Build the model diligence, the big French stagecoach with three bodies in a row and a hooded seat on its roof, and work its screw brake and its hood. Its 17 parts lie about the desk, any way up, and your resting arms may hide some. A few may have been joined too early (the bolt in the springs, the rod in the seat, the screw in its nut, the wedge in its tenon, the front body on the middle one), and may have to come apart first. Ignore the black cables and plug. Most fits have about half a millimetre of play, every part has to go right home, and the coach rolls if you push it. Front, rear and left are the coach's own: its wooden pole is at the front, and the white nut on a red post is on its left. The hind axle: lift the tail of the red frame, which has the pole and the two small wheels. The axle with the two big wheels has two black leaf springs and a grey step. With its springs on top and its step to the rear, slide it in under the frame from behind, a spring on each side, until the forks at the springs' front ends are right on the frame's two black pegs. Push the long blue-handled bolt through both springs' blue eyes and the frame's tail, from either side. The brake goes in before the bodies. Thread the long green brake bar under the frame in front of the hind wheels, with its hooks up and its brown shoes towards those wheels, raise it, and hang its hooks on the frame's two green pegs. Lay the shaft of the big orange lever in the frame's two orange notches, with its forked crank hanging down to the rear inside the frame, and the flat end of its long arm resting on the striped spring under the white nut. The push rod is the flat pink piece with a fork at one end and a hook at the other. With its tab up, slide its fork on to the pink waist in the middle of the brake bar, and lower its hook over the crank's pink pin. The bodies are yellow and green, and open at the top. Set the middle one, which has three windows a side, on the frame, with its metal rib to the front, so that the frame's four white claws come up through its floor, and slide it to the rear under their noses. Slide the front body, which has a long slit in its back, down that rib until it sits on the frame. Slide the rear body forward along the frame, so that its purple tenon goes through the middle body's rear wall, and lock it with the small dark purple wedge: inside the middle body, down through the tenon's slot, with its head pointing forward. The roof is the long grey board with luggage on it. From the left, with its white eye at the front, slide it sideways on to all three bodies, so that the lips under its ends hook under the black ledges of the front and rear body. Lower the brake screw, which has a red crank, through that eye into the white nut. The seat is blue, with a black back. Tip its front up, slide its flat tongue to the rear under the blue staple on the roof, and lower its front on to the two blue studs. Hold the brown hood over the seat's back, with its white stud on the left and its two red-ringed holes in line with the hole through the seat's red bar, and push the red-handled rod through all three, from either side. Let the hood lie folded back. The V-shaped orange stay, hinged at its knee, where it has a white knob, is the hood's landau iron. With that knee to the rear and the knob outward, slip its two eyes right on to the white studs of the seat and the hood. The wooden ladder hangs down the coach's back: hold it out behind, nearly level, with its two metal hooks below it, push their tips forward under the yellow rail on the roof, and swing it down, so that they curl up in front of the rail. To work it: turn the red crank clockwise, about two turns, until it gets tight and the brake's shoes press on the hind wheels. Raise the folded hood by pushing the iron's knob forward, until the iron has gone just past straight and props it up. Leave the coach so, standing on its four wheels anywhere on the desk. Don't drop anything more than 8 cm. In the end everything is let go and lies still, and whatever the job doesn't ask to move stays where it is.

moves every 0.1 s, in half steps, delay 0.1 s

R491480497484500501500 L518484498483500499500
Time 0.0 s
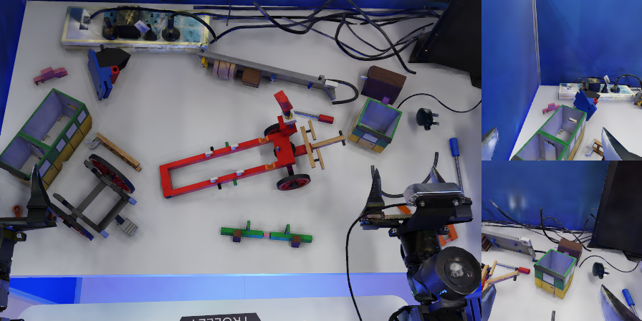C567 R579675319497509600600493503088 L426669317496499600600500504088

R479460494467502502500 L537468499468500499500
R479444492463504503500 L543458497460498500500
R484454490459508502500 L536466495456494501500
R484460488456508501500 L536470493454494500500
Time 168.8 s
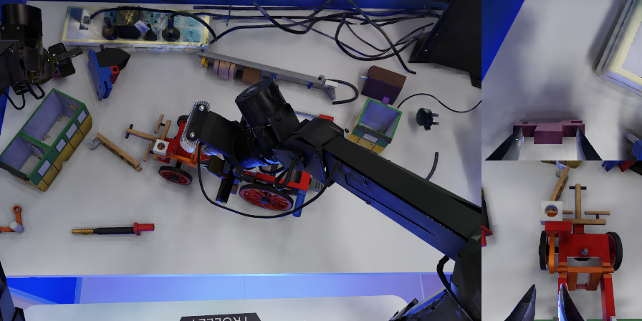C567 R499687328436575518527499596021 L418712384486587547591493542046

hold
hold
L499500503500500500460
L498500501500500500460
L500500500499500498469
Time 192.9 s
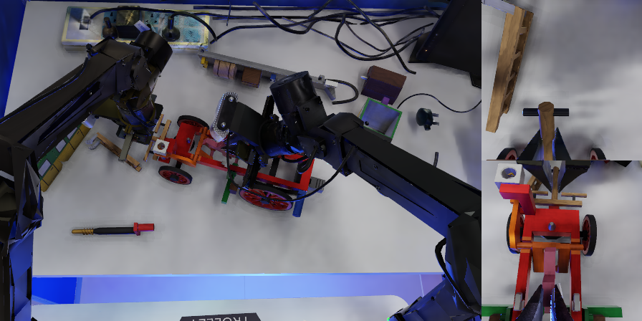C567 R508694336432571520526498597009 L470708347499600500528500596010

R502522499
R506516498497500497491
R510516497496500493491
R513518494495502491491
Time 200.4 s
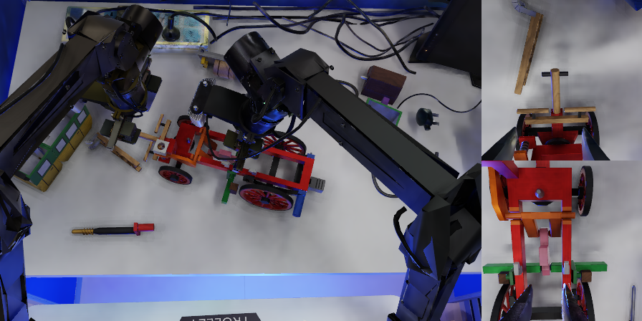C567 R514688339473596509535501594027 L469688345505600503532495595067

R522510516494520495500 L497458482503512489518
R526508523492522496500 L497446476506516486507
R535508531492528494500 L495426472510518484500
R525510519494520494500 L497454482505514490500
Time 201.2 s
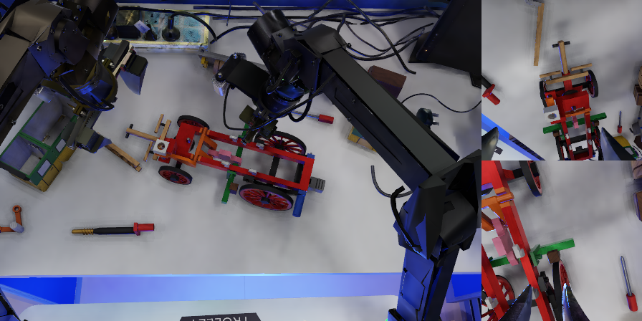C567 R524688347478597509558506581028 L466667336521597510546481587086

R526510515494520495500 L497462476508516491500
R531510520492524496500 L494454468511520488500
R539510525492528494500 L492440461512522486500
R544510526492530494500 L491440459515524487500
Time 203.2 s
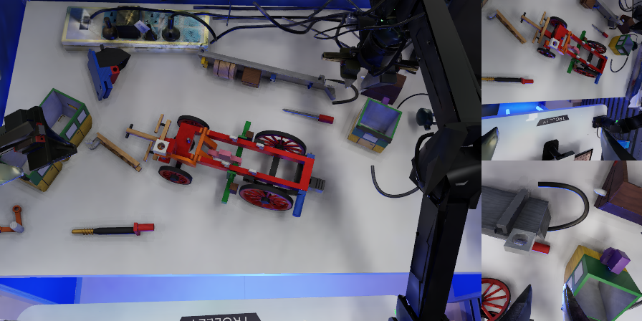C567 R571690367493600501599507488028 L453636306546583532586450507086

R571512499487542493500 L471544553519534526500
R545510496492526494500 L482532541514522517500
R538510494492524494500 L481532540509518516500
R541510496492526494500 L477540547508518518500
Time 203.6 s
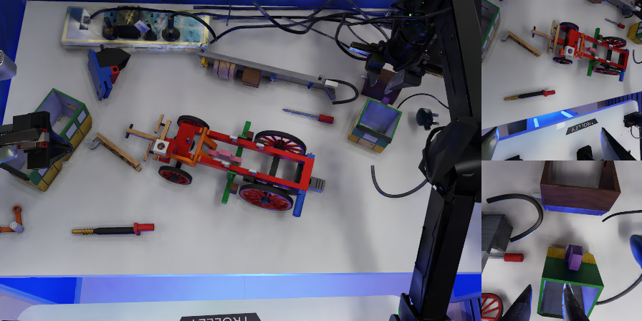C567 R581690367495600498595504469028 L449643312540586531592461490086

R547512496492528494500 L473548553507518521500
R536510495492518496500 L471550553504518520500
R513508496494508495500 L470552551502518520500
R501508496 L468558550500518521500
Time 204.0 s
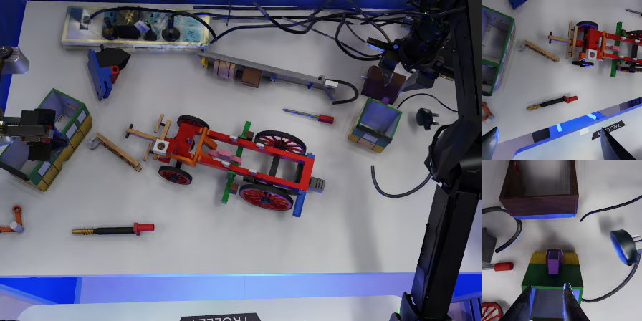C567 R587691367496600496590502457028 L443654320531591527594473481086

R501510496 L480536536502512514500
R505510496 L481538533502512512500
R505508496 L476550537498514513500
R503506497 L469564541495514516500
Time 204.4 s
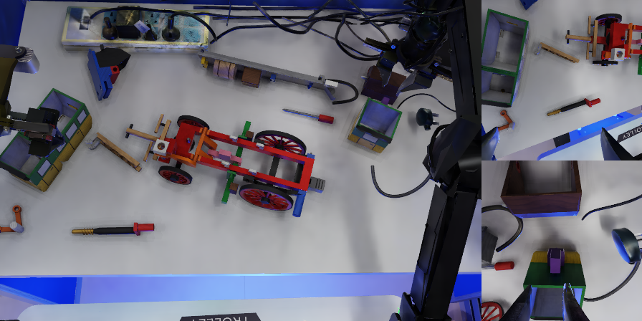C567 R586691367497600495590501457028 L438662326524594522595482474086

R501506497 L480540529499510511500
R501504497 L479540527499510511500
L476552531496512514500
L468570533493514517500
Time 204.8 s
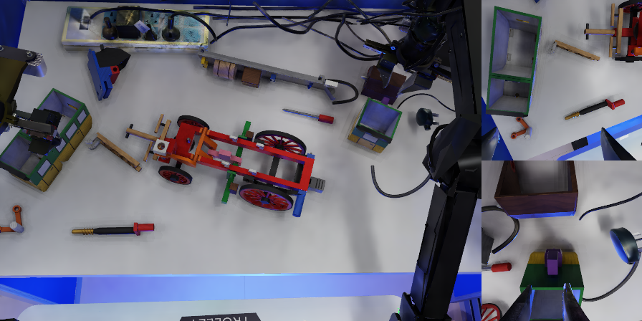C567 R587692367497600494590500457028 L434672330517597517594489469086

L480544523497510511500
L479542521497510509500
L474554523493512513500
L469566522490512514500
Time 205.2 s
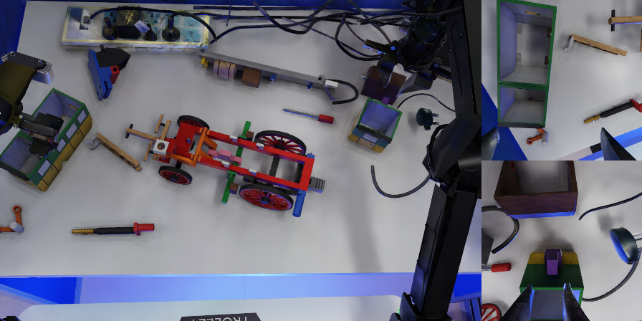C567 R587692367497600494590500457028 L429682333511599511593494463086

L480546517495508510500
L483536514498508507500
L485536513496508508500
L485538511494508508500
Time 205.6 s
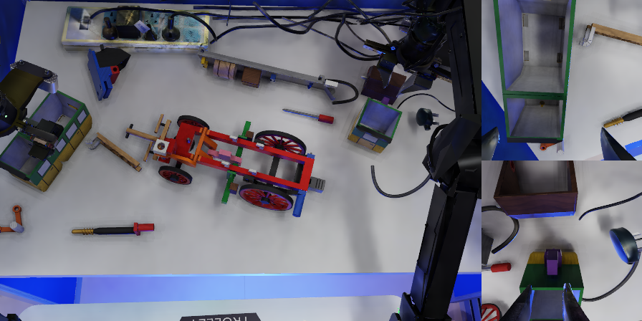C567 R587692367497600494590500457028 L425690335505600506591498459086

L488532510495506506500
L490524509499504503500
L492522507499504503500
L494518506
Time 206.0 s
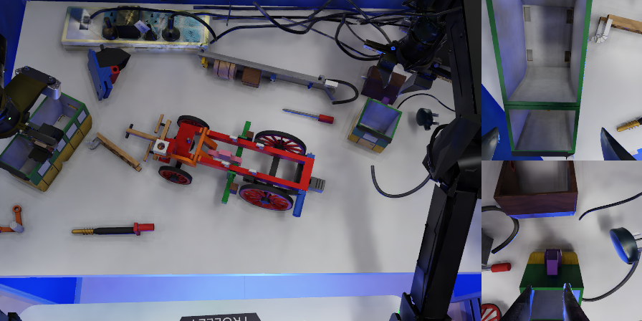C567 R587692367497600494590500457028 L423694336502600503590500456086

L494518506497504503500
L494520506
L494518506499504503500
L496512508
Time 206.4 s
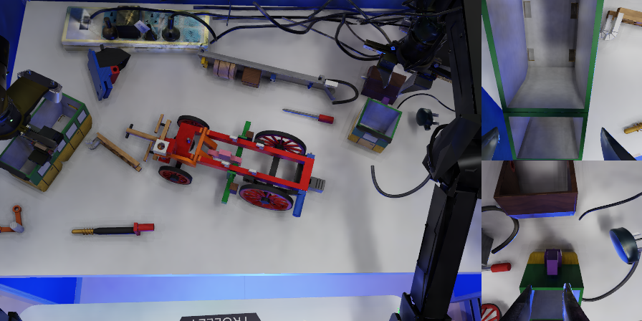C567 R587692367497600494590500457028 L422697336500600501589501455086

L497508505
L499506504
L499506504
L501506504
L501506504
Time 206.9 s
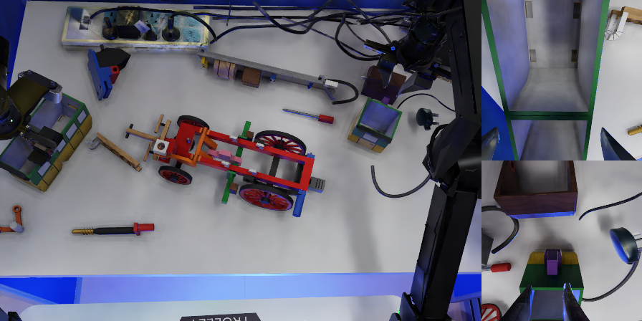C567 R587692367497600494590500457028 L422698336500600501589501454086

hold
hold
hold
hold
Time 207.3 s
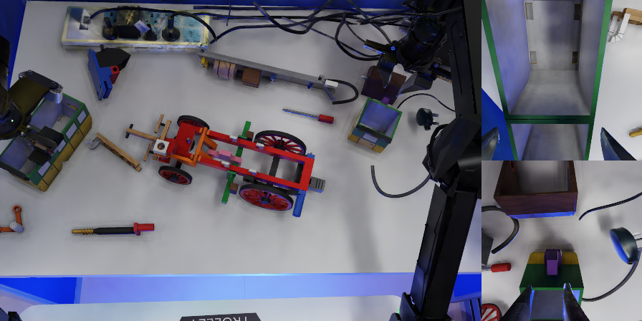C567 R587692367497600494590500457028 L422698336500600502589501454086

L502514499
L502530499
L500522500
L501520502
L501520504
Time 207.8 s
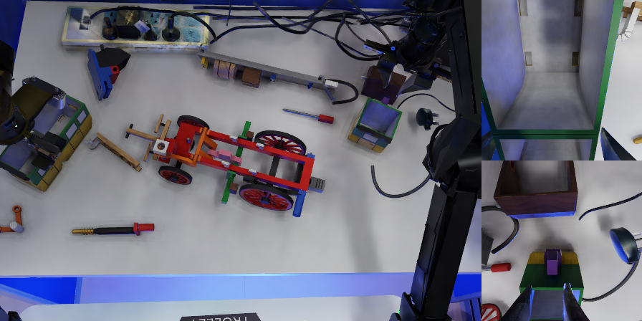C567 R587692367497600494590500457028 L422703336500600501589501454086

L501522502
L501512502
L501510502
L501512502
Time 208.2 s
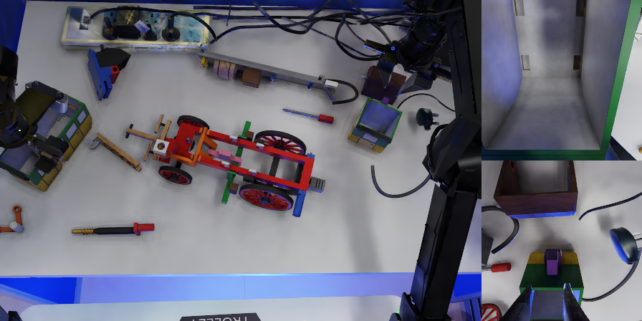C567 R587692367497600494590500457028 L422706336500600501589501454086

L501516502
L501516502
L501514502
L501508502
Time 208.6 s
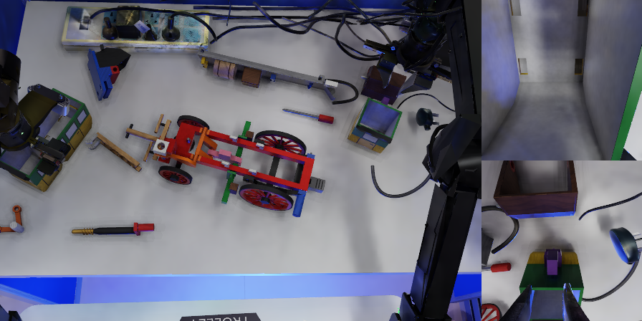C567 R587692366497600494590500457028 L422709336500600501589501454086

hold
hold
hold
hold
L502500499500500500460
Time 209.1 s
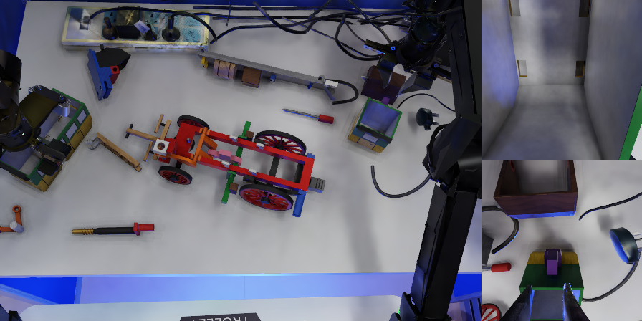C567 R587692366497600494590500457028 L422709336500600502589501454086

L502500499500500500460
L500500500500500500460
L500500500500500500460
L500500500500500500460
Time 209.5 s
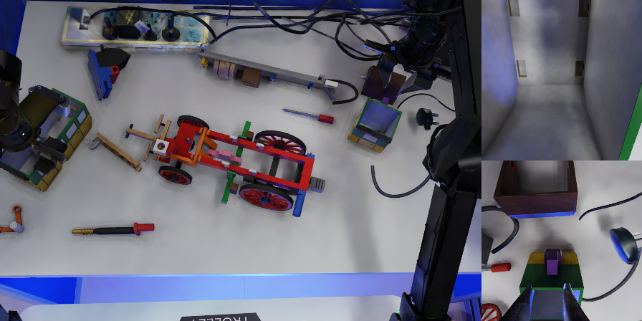C567 R587692366497600494590500457028 L422709336500600501589501454069

L500500500500500500460
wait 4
L500490500
L500480500
L500472500
L500468500
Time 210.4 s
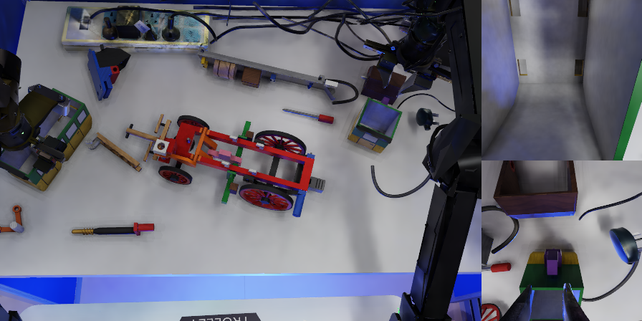C567 R587692366497600494590500457028 L422708336500600501589501454069

L499476498
L499486498
L499492498
L500492500
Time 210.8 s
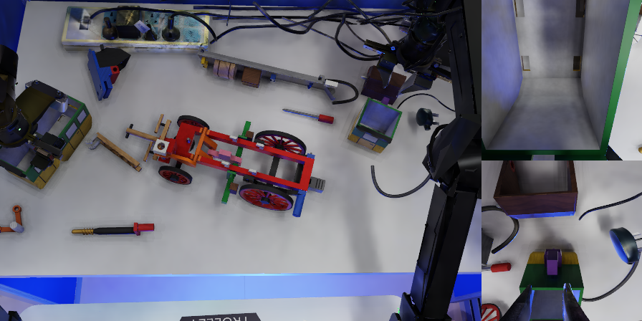C567 R587692366497600494590500457028 L422705336500600501589501454069

L500492500
L500494500
hold
hold
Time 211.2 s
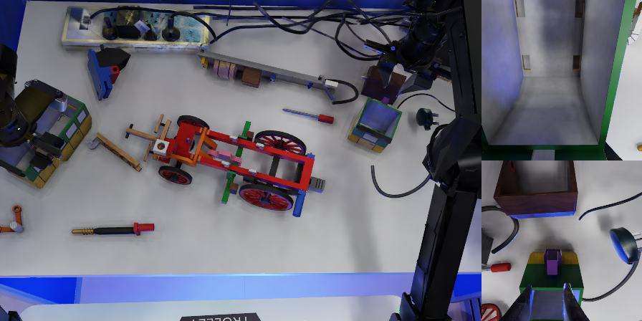C567 R587692366497600494590500457028 L422705336500600501589501454069

hold
L500484500
L500470500
L500462500
L501462497
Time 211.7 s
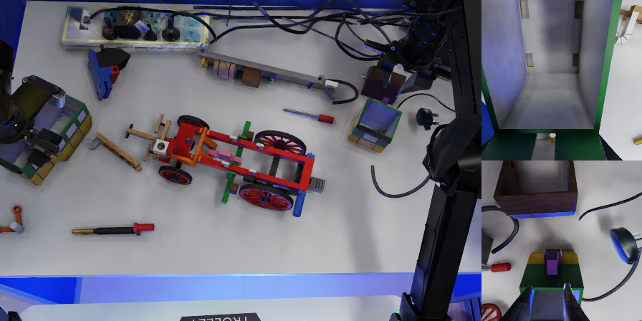C567 R587692366497600494590500457028 L422700337500600502589501454069

L501464496
L501464496
L499464496
L499462496
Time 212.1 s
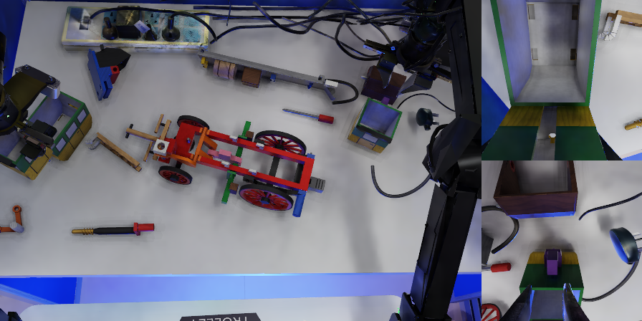C567 R587692366497600494590500457028 L422692336500600502589501454069

L501478497
L501494497
hold
hold
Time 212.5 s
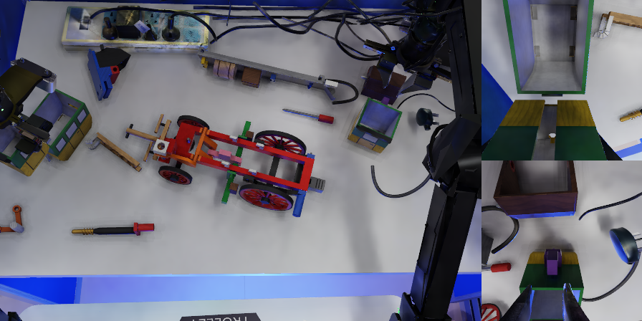C567 R587692366497600494590500457028 L422689336500600502589501454069

hold
R500516500499500503500
R501532502495500504500
R501536504
R501532502497500505500
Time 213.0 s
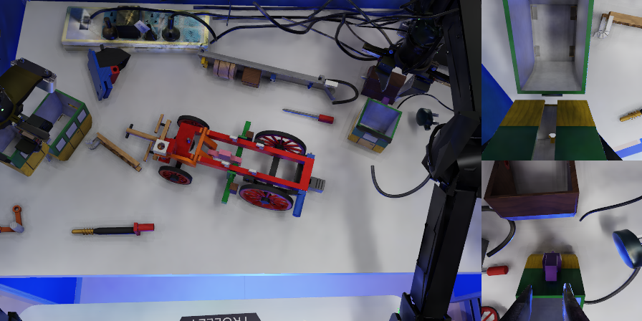C567 R587697366497600491590499457028 L422689336500600502589501454069

R499524503
R499514504
R499512503
R499514503
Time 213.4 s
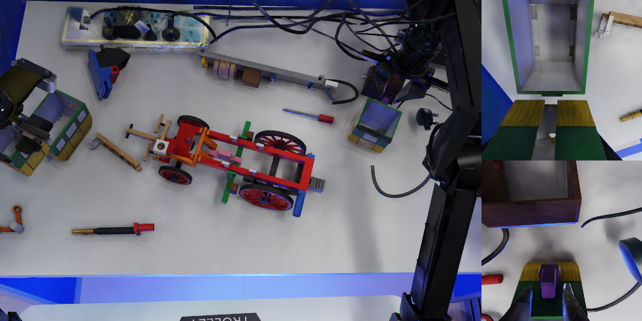C567 R587700366496599491590500457028 L422689336500600502589501454069

R498514501
R497512503
R497510503
R497504503
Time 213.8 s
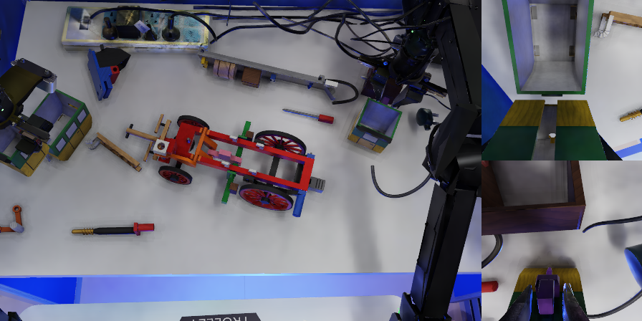C567 R587704366496599490590499457028 L422689336500600501589501454069

R497498503
R497492505
R497490505
R497490503
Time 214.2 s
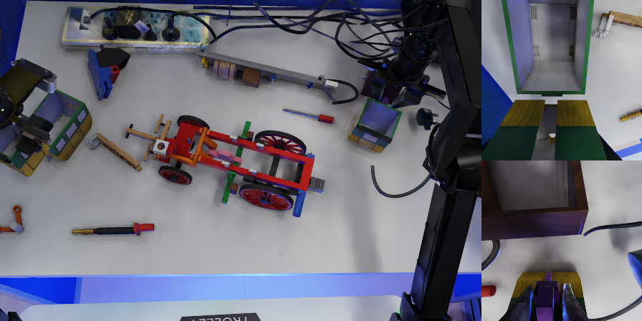C567 R587705366495599490590500457028 L422689336500600501589501454069

R499492503
R501496502
hold
hold
